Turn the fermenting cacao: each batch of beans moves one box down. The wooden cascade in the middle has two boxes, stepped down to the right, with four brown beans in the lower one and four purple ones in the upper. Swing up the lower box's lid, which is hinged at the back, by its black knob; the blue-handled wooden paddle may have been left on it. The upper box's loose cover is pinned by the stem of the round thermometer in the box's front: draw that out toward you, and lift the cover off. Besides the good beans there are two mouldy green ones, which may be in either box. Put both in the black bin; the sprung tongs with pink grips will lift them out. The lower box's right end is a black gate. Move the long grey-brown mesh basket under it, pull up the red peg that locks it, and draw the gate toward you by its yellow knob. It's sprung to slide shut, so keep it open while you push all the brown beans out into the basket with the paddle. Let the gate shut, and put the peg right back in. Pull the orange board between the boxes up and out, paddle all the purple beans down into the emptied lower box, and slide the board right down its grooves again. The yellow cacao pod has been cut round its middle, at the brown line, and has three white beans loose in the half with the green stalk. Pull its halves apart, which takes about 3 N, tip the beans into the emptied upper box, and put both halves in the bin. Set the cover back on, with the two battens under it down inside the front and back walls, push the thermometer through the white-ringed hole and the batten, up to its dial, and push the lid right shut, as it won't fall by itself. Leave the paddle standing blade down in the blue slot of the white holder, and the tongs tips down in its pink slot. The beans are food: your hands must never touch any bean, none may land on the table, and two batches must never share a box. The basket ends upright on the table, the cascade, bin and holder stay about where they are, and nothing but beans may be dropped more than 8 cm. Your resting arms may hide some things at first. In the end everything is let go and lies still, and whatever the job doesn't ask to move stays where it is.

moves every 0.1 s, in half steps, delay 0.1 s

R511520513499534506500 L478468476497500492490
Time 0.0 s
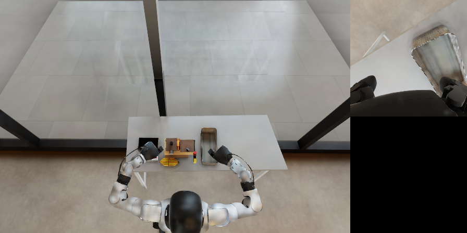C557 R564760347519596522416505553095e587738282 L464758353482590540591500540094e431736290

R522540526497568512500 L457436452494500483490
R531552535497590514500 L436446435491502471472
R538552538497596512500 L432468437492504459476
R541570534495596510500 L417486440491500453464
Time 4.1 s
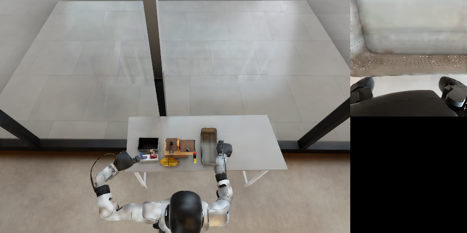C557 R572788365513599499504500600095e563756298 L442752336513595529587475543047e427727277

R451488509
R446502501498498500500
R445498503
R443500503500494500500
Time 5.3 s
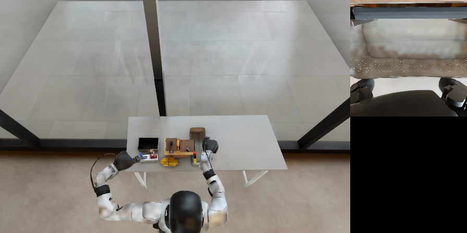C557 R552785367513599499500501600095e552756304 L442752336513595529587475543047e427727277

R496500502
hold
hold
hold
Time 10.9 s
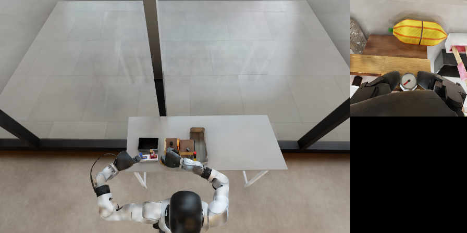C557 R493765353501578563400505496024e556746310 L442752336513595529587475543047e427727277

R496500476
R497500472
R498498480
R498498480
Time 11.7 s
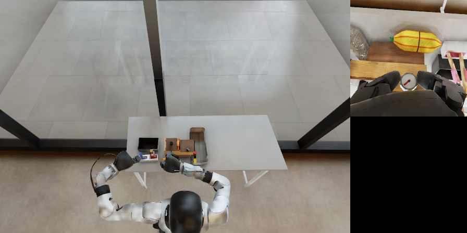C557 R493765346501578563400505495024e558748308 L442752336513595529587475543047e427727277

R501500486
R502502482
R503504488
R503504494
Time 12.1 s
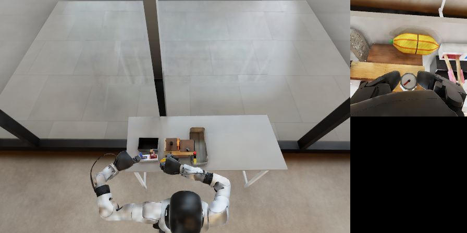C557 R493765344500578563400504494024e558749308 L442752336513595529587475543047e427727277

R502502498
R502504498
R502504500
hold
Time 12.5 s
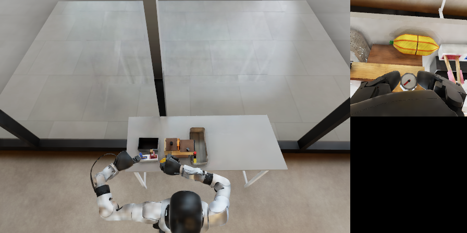C557 R493765343500578563400505494024e558749308 L442752336513595529587475543047e427727277

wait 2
R502490498
R502478496
R499468494
R497464494
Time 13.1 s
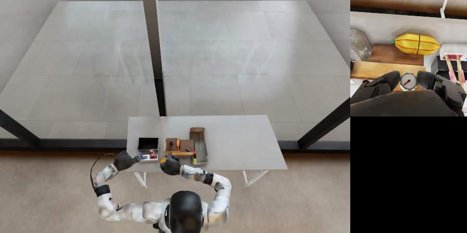C557 R493763343501578563400506495024e559749307 L442752336513595529587475543047e427727277

R550462499498520504490
R602458506493540507490
R634468509493552511490
R634476507493554513490
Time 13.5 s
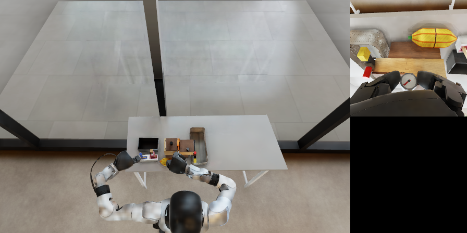C557 R506759344511579560401505511024e566747304 L442752336513595529587475543046e427727277

R634502509495554514490
R631518513495554514490
R631534515497554514490
R633536519499554512490
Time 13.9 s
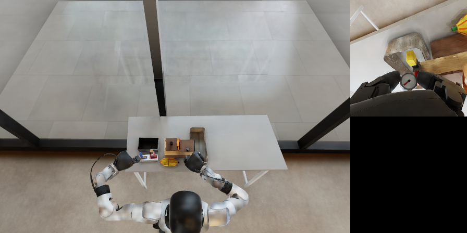C557 R530762344524585548410501544024e578748291 L442752336513595529587475543046e427727277

R635542519499554510490
R637544519497554508490
R639548520497556508490
R643548518495556508490
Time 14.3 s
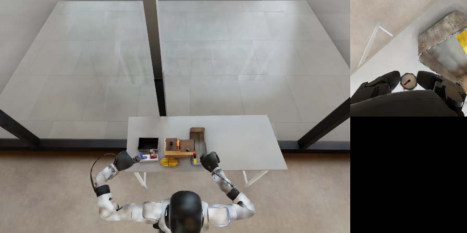C557 R554771346533588535429499571024e582748281 L442752336513595529587475543046e427727277

R645550518495556508490
R645552514493556509490
R644556512493556509490
R640558510493556509490
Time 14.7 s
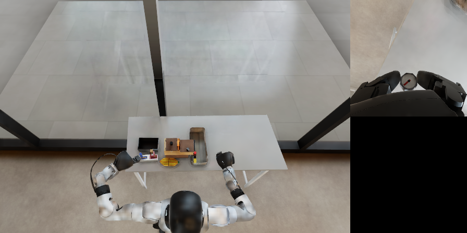C557 R578781349538591519456500590024e582749279 L442752336513595529587475543046e427727277

R600556508495538506490
R560558502496522502490
R528538497496508500490
R514518497
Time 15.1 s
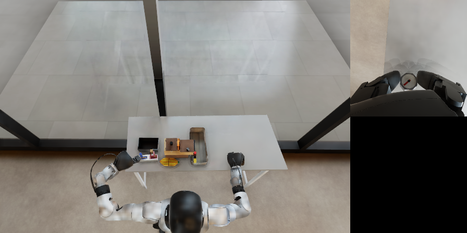C557 R593791350537592508477501597024e579752282 L442752336513595529587475543046e427727277

R506502499
R504502498
hold
hold
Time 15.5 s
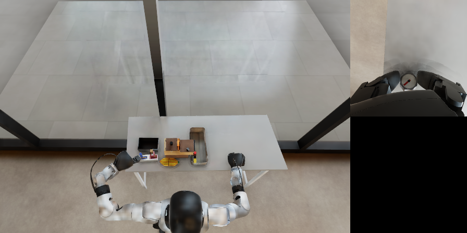C557 R594792350538592508477501597024e579752283 L442752336513595529587475543046e427727277

hold
hold
R500500500500500500523
R500500500500502500523
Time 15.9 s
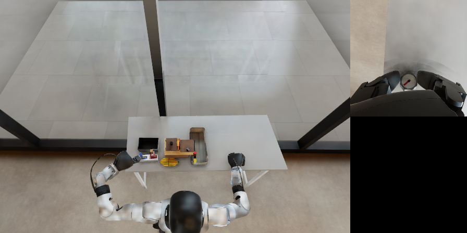C557 R594793350538592508477502597025e579752283 L442752336513595529587475543046e427727277

R500500500500502500517
R502498500502500500512
R500498502502500500509
R500498502502500500507
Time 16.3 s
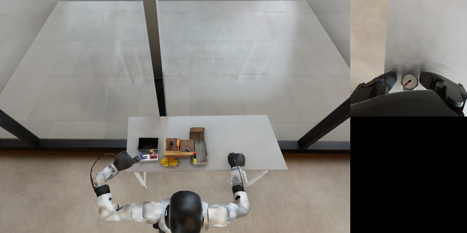C557 R594793350538592507477502597035e579752283 L442752336513595529587475543046e427727277

R500500500500500500506
R500500500500500500506
R500500500500500500506
R500482500500500500505
R500462500500500500505
R498450500502500500505
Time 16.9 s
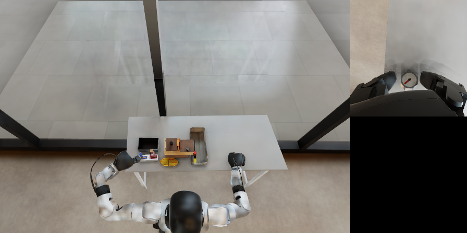C557 R594791350539592507477502597037e579751283 L442752336513595529587475543046e427727277

R498448500502500500505
R462428480499498506505
R425404461499494510505
R380402472500488516500
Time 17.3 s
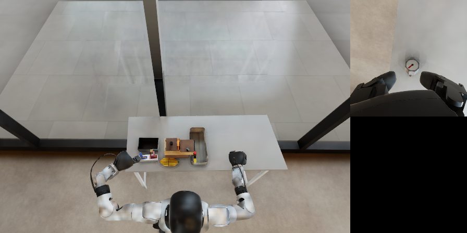C557 R592781348538592506477503597037e582748280 L442752336513595529587475543046e427727277

R358412492502486520500
R350432511500488520500
R350450515496486520500
R351460520494486518500
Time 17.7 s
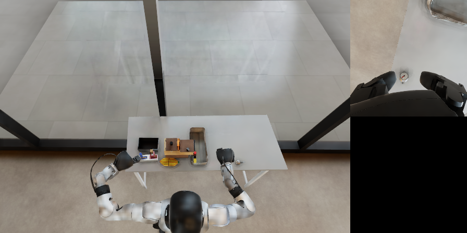C557 R567766348525597509469499595037e581747284 L442752336513595529587475543046e427727277

R356464518494488516500
R355466520494488516496
R357466522494490516500
R359468524492490515500
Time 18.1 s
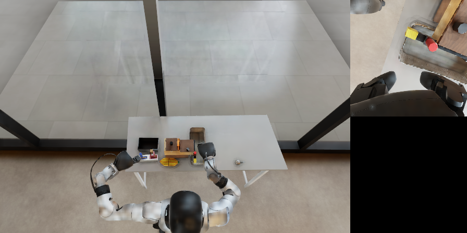C557 R539758352511599508460496592037e567750300 L442752336513595529587475543046e427727277

R361468525494490516500
R360474533495490514500
R359478540494490516500
R373504566495492514500
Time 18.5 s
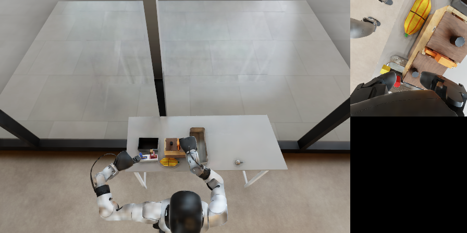C557 R512751357498600506454494588037e548746312 L442752336513595529587475543046e427727277

R385530587495492514500
R433532564495496506500
R479524528
R497504506
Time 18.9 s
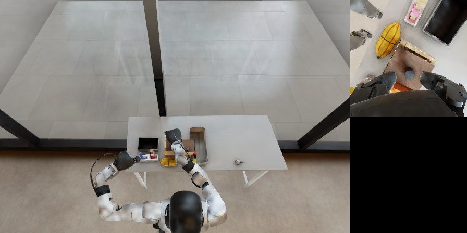C557 R494754369490600502451493587037e531739314 L442752336513595529587475543046e427727277

R490494499504496498500
R490494497504496498500
R490492497504496498500
R490492497504496498500
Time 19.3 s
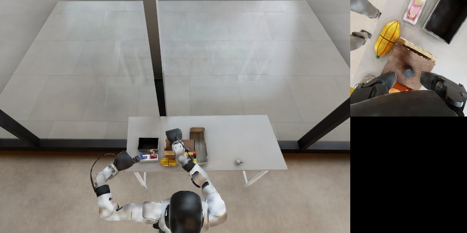C557 R495755369490599502452493587037e530739314 L442752336513595529587475543046e427727277

R492494497
R496498500
hold
hold
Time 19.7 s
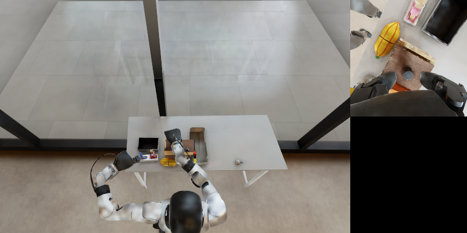C557 R494754369491600503450493586037e530739314 L442752336513595529587475543046e427727277

hold
hold
R500512500
R500522500
R500530500
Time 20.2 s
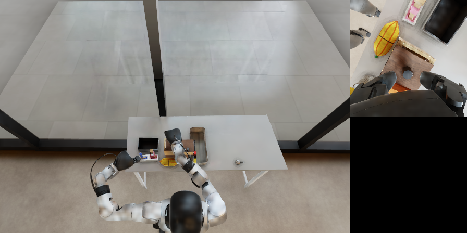C557 R494755369491599504450492586037e530739314 L442752336513595529587475543046e427727277

R500534500
R500524500
R502514498
R502508498
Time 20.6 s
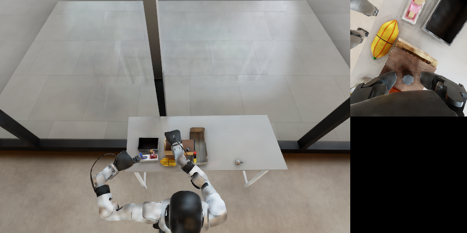C557 R494759369491599504451492587037e530741313 L442752336513595529587475543046e427727277

R500506498
R500504498498500500464
R500504498498500500464
R500504498498500500477
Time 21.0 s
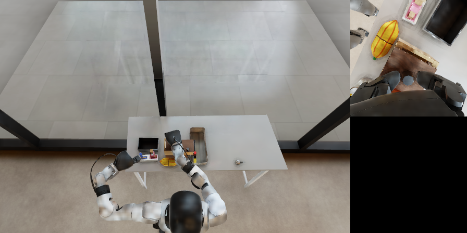C557 R494759369491600504451492587020e530741313 L442752336513595529587475543046e427727277

R500504500500500500488
R502504500500500500488
R502504500500500500488
R500494498
R500486498
R498476498
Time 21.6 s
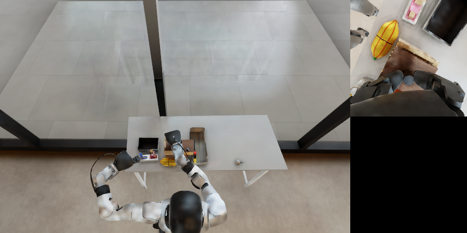C557 R494759369491600504451492587015e530741313 L442752336513595529587475543046e427727277

R496466500
R496470500
R496480500
R498488502
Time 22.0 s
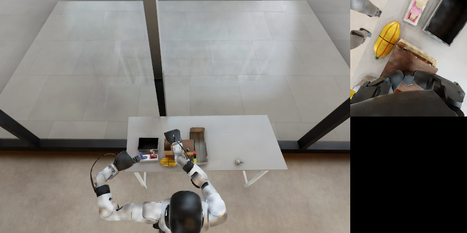C557 R494756369491600503450493586015e530740313 L442752336513595529587475543046e427727277

R500490502
R498488502
R500492502
R500496502
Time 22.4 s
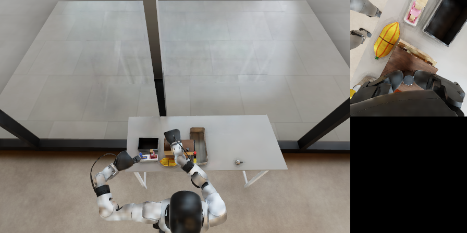C557 R493755369491600504450492586015e530739314 L442752336513595529587475543046e427727277

hold
hold
R500486500
R500474500
R500466500
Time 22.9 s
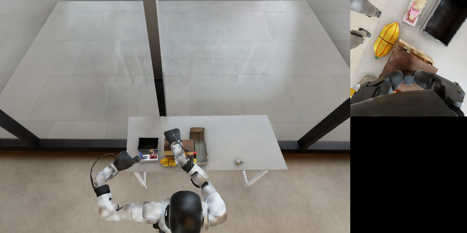C557 R493753369491600504450492586015e530738314 L442752336513595529587475543046e427727277

R500466500
R551464491498504500490
R600462484498506500490
R631470477502506500490
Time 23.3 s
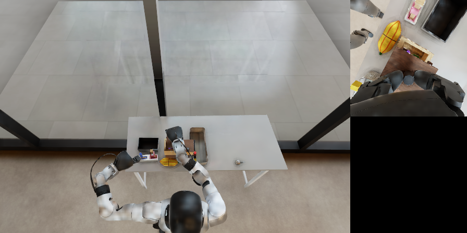C557 R499747369491600503452493588015e534737315 L442752336513595529587475543046e427727277

R626482468502504500490
R626502470500504500490
R623514472500504502490
R625526474500504502490
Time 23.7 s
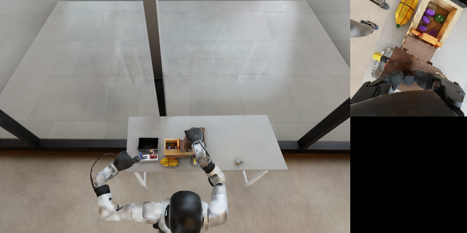C557 R524746365493600503457494590015e554742313 L442752336513595529587475543046e427727277

R627528474502504504490
R627532478504504504490
R627534480504506504490
R618552481504506504490
